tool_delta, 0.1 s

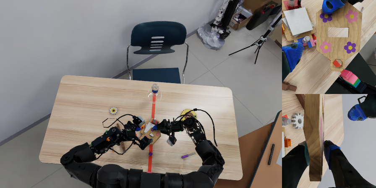R 83 1073 312, -92 40 -1, -39 -90 18, 10. L 33 1030 270, 69 70 19, 60 -40 -69, 93. Camera 1249, 1 90 44, 100 -1 0

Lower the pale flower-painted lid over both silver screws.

R500500500500500500490 L499501501500499500501
